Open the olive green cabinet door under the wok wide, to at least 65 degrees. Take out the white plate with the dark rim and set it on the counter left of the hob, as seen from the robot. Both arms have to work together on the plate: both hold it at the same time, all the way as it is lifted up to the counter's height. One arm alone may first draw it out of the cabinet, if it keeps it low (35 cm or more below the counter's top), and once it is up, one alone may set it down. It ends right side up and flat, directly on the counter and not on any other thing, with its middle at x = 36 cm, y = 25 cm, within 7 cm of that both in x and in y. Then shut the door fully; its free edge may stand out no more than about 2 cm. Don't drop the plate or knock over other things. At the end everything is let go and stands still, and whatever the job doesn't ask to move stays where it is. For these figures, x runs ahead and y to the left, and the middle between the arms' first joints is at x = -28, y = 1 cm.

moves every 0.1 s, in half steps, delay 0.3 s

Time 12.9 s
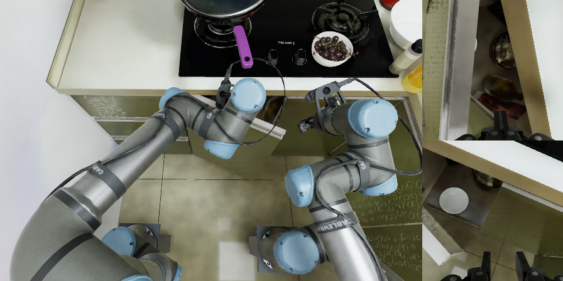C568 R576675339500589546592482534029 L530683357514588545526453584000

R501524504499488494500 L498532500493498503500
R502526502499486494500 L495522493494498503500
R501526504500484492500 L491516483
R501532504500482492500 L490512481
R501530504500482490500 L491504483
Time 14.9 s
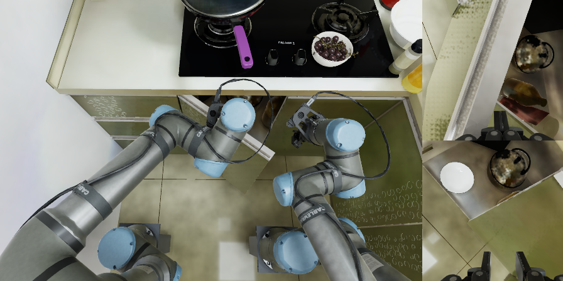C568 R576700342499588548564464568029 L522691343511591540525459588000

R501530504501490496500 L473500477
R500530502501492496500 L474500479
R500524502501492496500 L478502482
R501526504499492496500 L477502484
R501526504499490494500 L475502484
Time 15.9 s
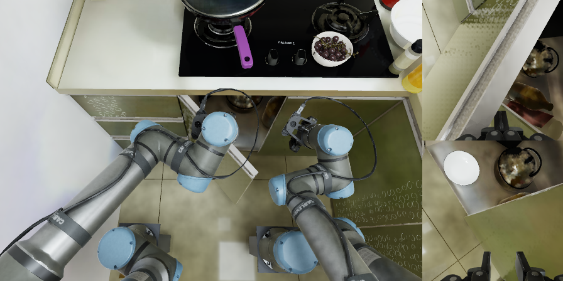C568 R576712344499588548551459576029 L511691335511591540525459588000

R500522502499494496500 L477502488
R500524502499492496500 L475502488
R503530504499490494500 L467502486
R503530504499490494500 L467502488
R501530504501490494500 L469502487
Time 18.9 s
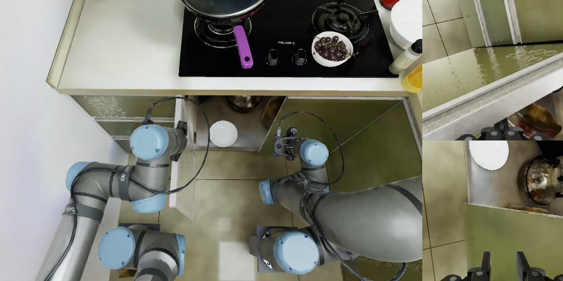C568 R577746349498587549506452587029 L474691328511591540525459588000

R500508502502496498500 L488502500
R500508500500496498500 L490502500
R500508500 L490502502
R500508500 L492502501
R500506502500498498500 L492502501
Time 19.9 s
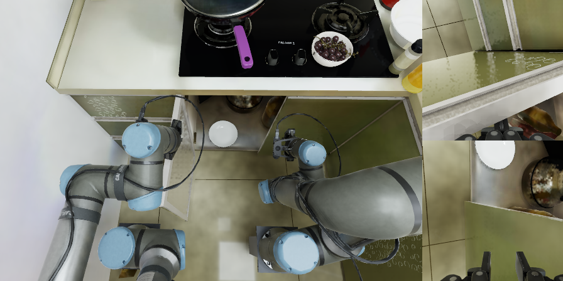C568 R577750349498588548500452588029 L469691329511591540525459588000

R500506500 L494502499
R500506500 L494502499
R500504502 L494502501
R500504502502498500500 L494502501
R500504502 L494502501
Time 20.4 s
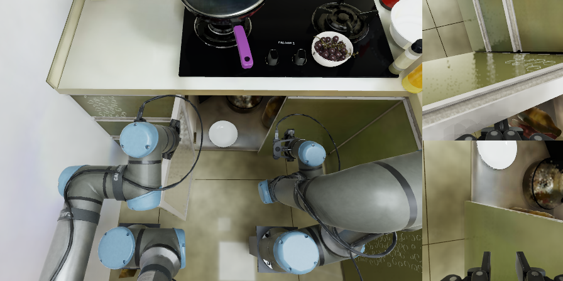C568 R577751349498588548498452588029 L468691329511591540525459588000

R500504500 L494504501
L498502498
hold
hold
hold
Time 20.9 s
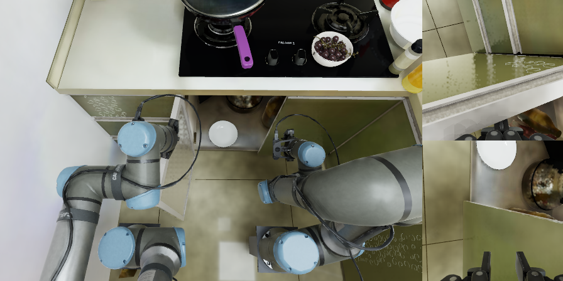C568 R577752350498587549497451587029 L467691329511591540525459588000

hold
L506476499
L512452500
L520414496500498500529
L523400494502494500529
L529390480506482499529
L529392472510474498517
L531394462514468497500
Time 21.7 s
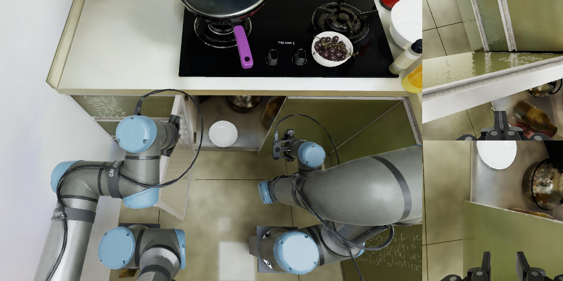C568 R577752350498587549497451587029 L469681329511591539525459588006

L529394460514466499500
L531396458514466499500
L529394460514466499500
L520434476510478498500
L508470490504490499500
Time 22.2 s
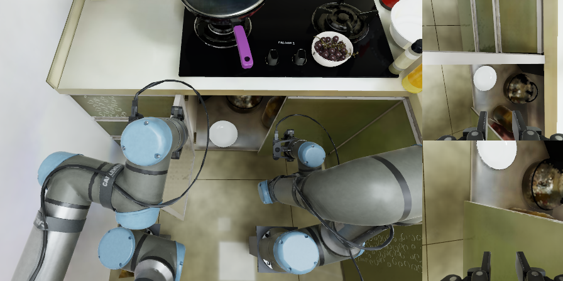C568 R577752350498587549497451587029 L476657321502587549505451587029

hold
hold
hold
hold
R497502505
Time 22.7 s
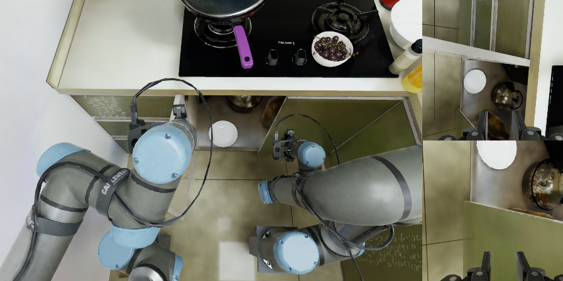C568 R577752350498587549497451587029 L479646317496585553494447585029

R489508518503500495500
R475516539509502492500
R458526557515502491500
R442534568519504490500
R428540571525504491500
R415542567529504491500
R406544554531504494500
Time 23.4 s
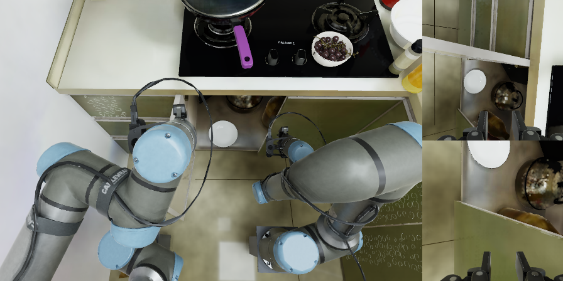C568 R571756358503584555496445584029 L479646317496585553494447585029

R404544540532504498500
R407542526535504502500
R414538510533504504500
R424534496532504506500
R439528487528504509500
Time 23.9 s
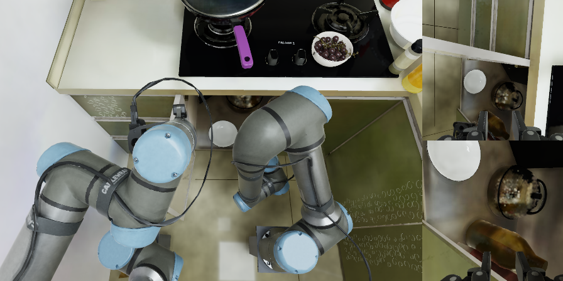C568 R553765369508569572496428570029 L479646317496585553494447585029

R454522482524502510500
R468514484520502507500
R482508489511500504500
R491504496
hold
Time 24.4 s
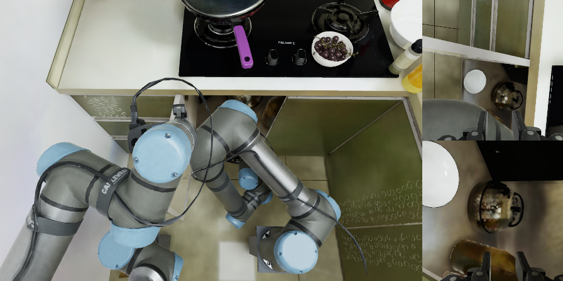C568 R539771368507552585502414552029 L479646317496585553494447585029

hold
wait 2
R491520504
R470570514492498500500
R444638527484496501500
R423696537474494501500
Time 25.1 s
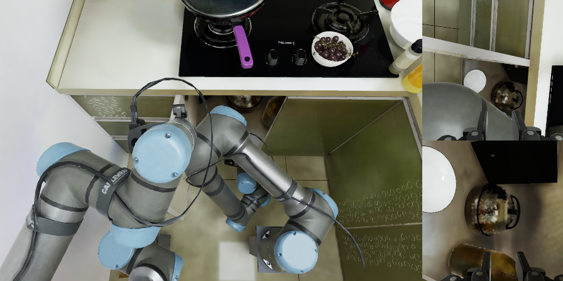C568 R537772367506549587503413549029 L479646317496585553494447585029

R418730538470494502500
R421738533467494500500
R432720527470496502500
R448678518474498501500
R469616510482500501500
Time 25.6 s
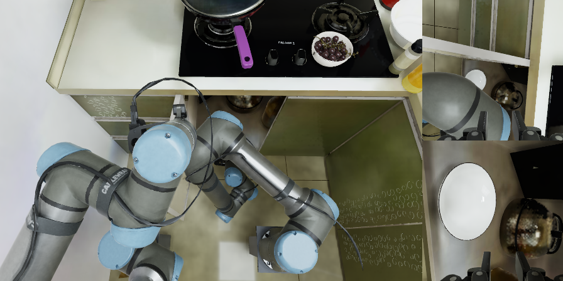C568 R522809373503562578502422562029 L479646317496585553494447585029

R486554503492500501500
R498514500
hold
hold
hold
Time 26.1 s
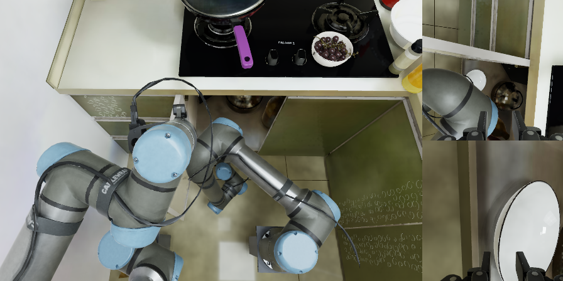C568 R513839376501573568501432573029 L479646317496585553494447585029

R503508504492500500500
R501514508484500499500
R500516512480500500500
R498508509486500501500
R500506508492500501500
R498506509
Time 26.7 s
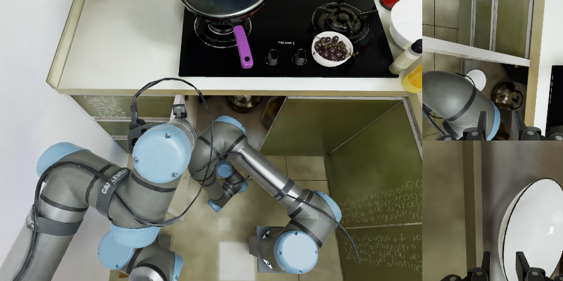C568 R514841377501578563501437578029 L479646317496585553494447585029

R498508511
R498508509498500500500
R501510506
R501510506
R500508508
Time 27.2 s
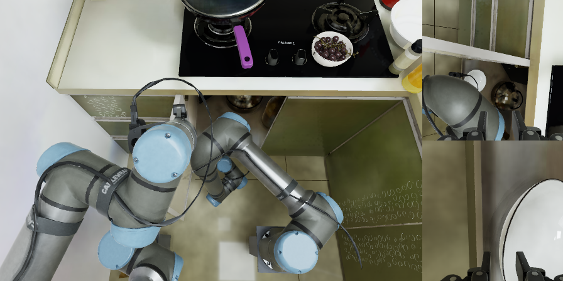C568 R514843379501581559502441581029 L479646317496585553494447585029

R501508506498500500500
R501508504
R500506502
R497504505
R501504504498500498500
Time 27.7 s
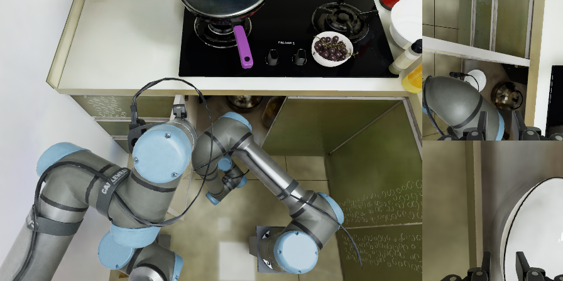C568 R514846380501582557502443582029 L479646317496585553494447585029

R501506504
R501504504
R497502505
R499504504
R500504502
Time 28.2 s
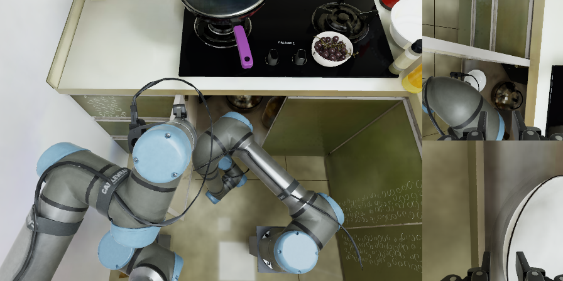C568 R514847381501582557502443582029 L479646317496585553494447585029

R501504504498500500500
R500506502
R501506504
R498502502
hold
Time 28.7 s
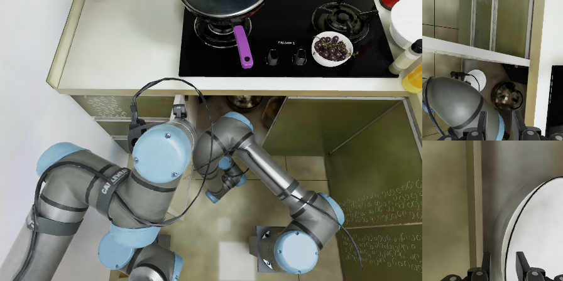C568 R514848381501583556502444583029 L479646317496585553494447585029

hold
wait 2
R500502500498500500471
R500502500498500500471
R500500502500500500472
R499496504502500500488
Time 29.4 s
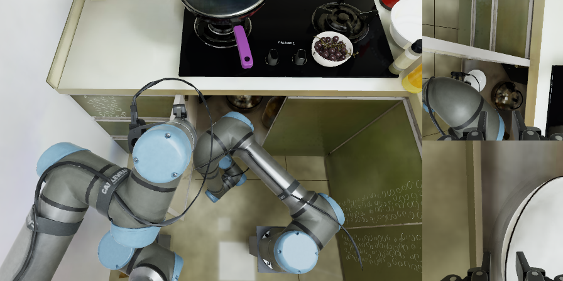C568 R514848382501583556502444583029 L479646317496585553494447585029

R498498502500500500495
R498500500500500500495
R498500500500500500495
hold
R496476489
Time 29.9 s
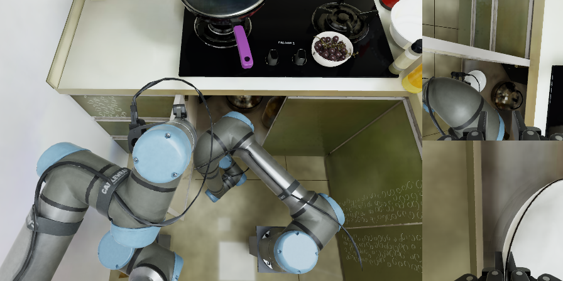C568 R514848382501583556502444583006 L479646317496585553494447585029

R492454477500502500495
R495422454
R501410443500504500495
R516402434500496500495
R523402439502488502495
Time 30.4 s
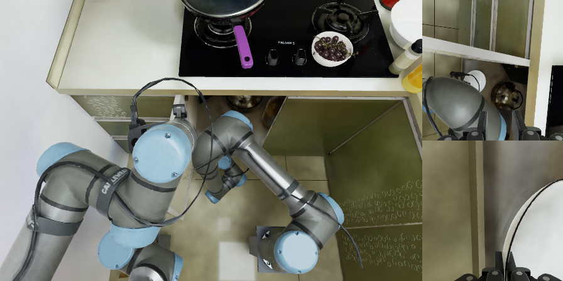C568 R513844379502583555502445583006 L479646317496585553494447585029

R534402443502476502495
R538404444500470500495
R545404449500464500495
R548404452500462500495
R549408458502460502495
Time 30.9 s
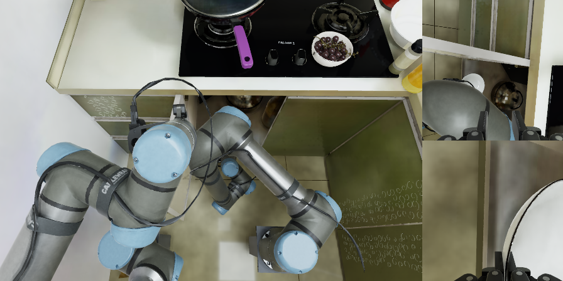C568 R518823364497583556495444583006 L479646317496585553494447585029

R548412463500460500495
R548416464500460500495
R546416465500460500495
R546418465502460500495
R547418467502460500495
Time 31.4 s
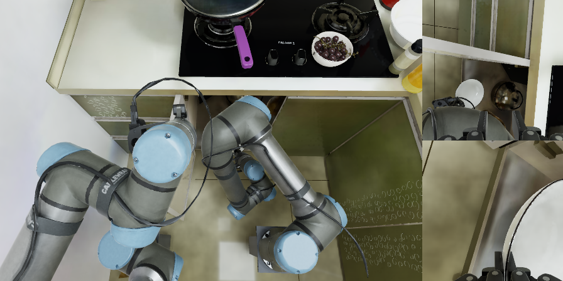C568 R529802354480583551470445578006 L479646317496585553494447585029

R549418466502460500495
R549418466500460502495
R530448478500474502495
R513476492500490500495
hold
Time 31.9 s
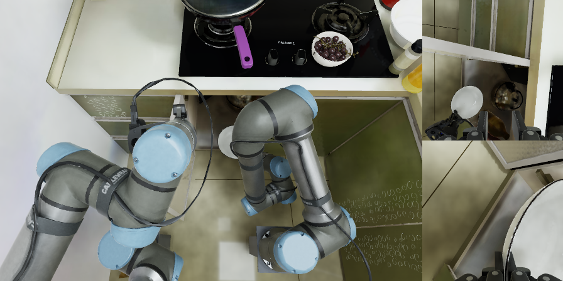C568 R539784346465583543447445564006 L479646317496585553494447585029

hold
hold
hold
R504500499
R514502499500496498495
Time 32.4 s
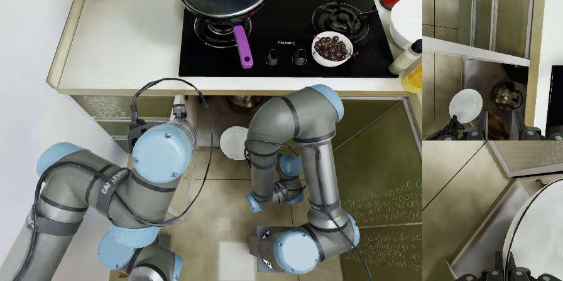C568 R542780344462583540442445560006 L479646317496585553494447585029

R528508499499492494495
R542514498497486493495
R552516496494482491495
R564514494494480491495
R569512489494478491495
R577510486495476495495
R580504481493474497495
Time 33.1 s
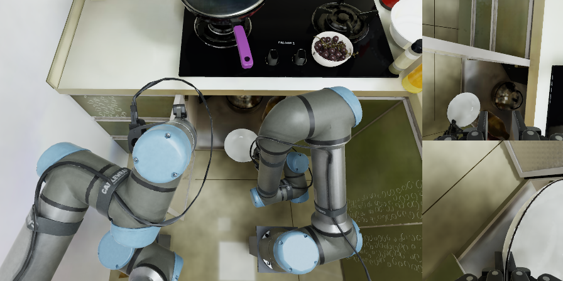C568 R550782343462586534434449556006 L479646317496585553494447585029

R581498477496474501495
R578492473496474503495
R576488471499474506495
R572482470501476508495
R565478469504480509495
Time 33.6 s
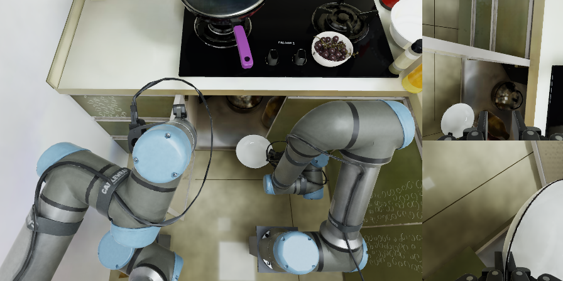C568 R569783338459589521422454543006 L479646317496585553494447585029

R558476471506484509495
R550476474506486509495
R541478478505488507495
R530482484505492507495
R519488490505496503495
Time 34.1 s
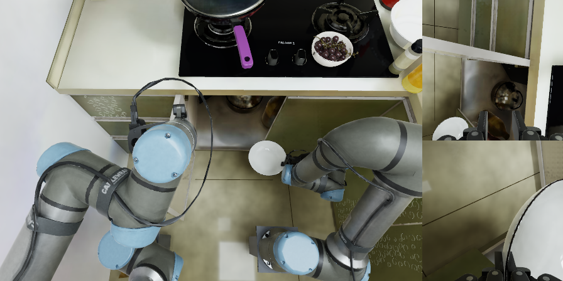C568 R582779331451585516420448530006 L479646317496585553494447585029

R507496497
hold
hold
hold
hold
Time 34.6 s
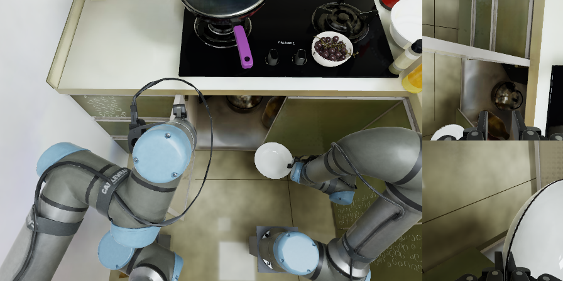C568 R588776329447583517421445525006 L479646317496585553494447585029

L505504503
L515512515500504500500
L535524532500506500500
L554540549500510500500
L573558562500512500500
L586574569500516500500
L601590573500520500500
L613608568500522500500
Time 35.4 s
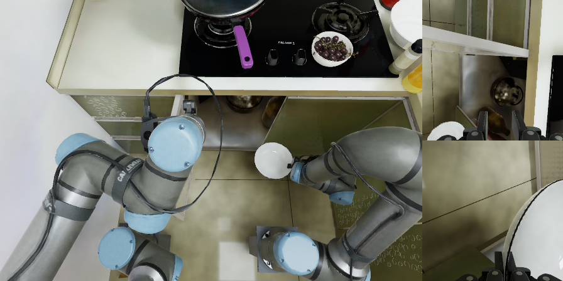C568 R588776328447583517421445525006 L486651324499585553498447585029

L622626563500522500500
L626642552500524500500
L627654537500524498500
L626666521500526498500
L623674503500526500500
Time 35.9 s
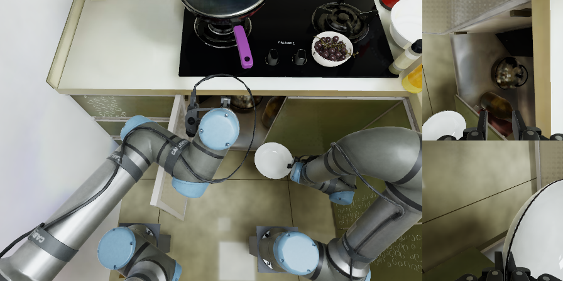C568 R587776328447583517421445525006 L513677341508584553512447584029

L613678485500528500500
L602680467500526500500
L589678453500526500500
L574672441502524500500
L561660434502524500500
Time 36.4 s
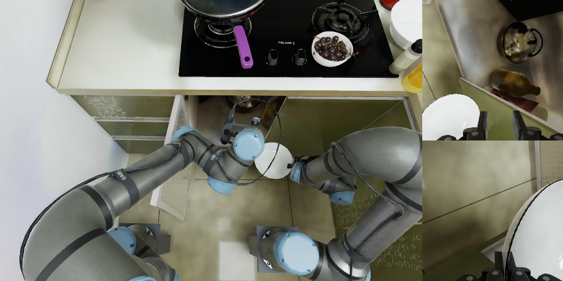C568 R587776328447583517421445525006 L538712342519584551527446580029

L546648428500522500500
L535630426500520500500
L523614428500518500500
L516596436500516500500
L508578446500514500500
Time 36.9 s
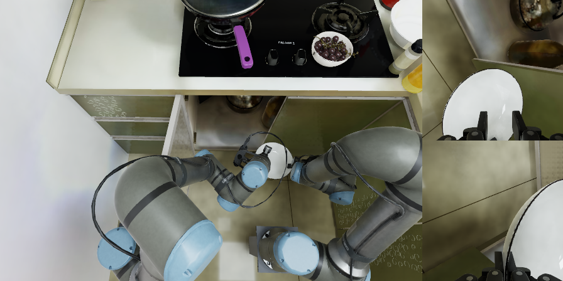C568 R587776328447583517421445525006 L553748329528584547541445573029

L504556458500510500500
L501532473
L502514487
L501504496
hold
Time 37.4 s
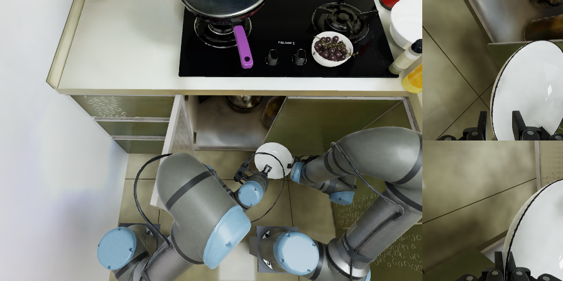C568 R587776328447583517421445525006 L555767316533584544548445568029

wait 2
L500508502
L503512506
L503516507
L506512509
L503512507
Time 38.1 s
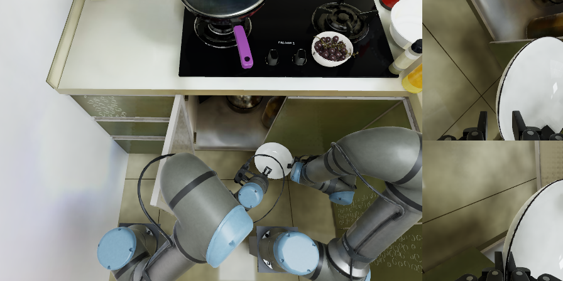C568 R587776328447583517421445525006 L556768315533584544549445568029

L503510507
L503510506
L503510506
L503508506
L503508506
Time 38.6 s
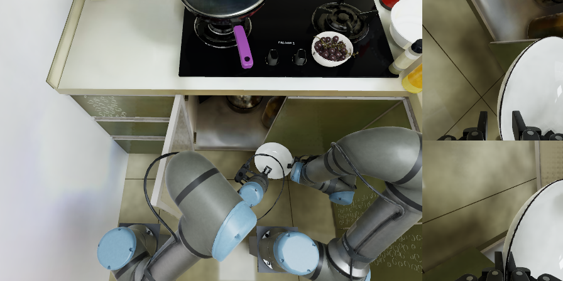C568 R587776328447583517421445525006 L557771317533584544549445568029

L503506506
L503506504
L501504504
L501504504
L501504504
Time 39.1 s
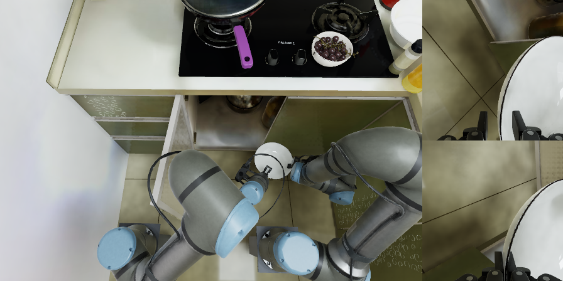C568 R587776328447583517421445525006 L557773318533584544549445568029

L503506504
L503504504
L503504504
L501504504
L501506504
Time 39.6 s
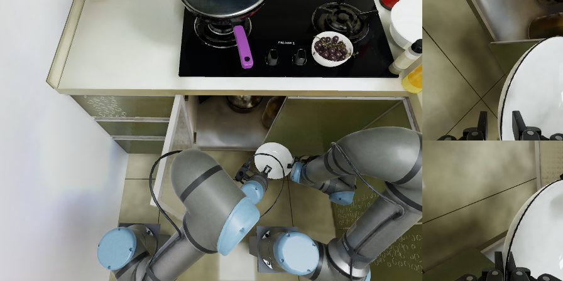C568 R587776328447583517421445525006 L557774319533584544549445568029

L501504504
L503504504
L502502502
hold
hold
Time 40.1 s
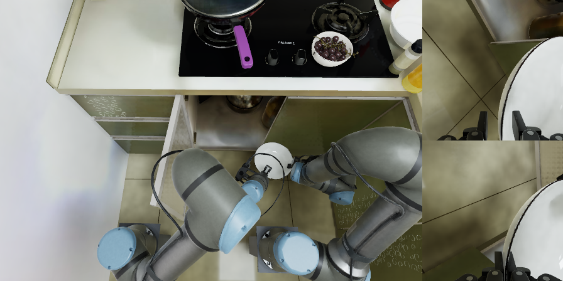C568 R587776328447583517421445525006 L558775319533584544549445568029

hold
hold
L500502500500500500471
L500502500500500500471
L500502500500500500471
L500500502500500500486
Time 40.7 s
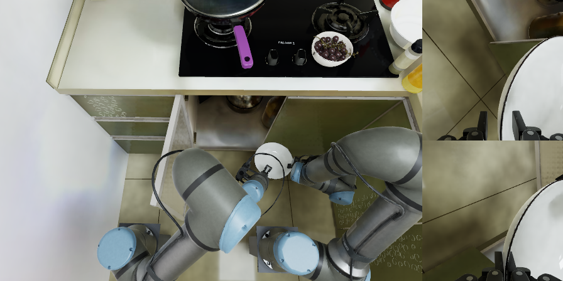C568 R587776328447583517421445525006 L558775319533584544549445568029

L500500502500500500494
L500500502500500500494
L500500500500500500494
hold
R500472500 L498472500
R498444500 L498444500
R496404501 L496404501
R494386501 L494386501
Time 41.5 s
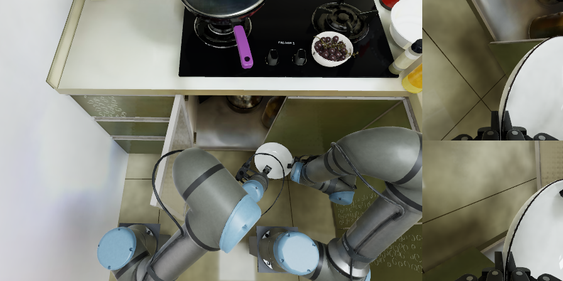C568 R588776328447583516421445525006 L558775319533584544549445568006

R490372502 L490372502
R488374502 L488374502
R478376502 L478376502
R470378502 L470376502
R458380502 L458378502
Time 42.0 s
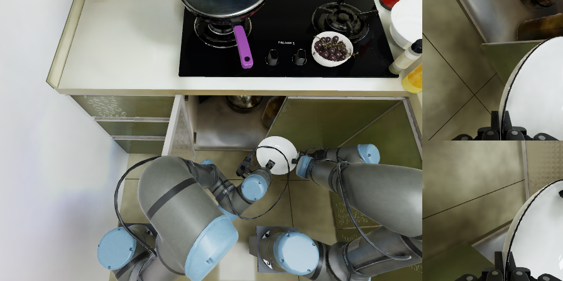C568 R586754328447583516421445525006 L557753319533584543549445568006

R454382503 L454380503
R445386502 L447384502
R441388501 L443386500
R435390502 L437390502
R433390502 L435390502
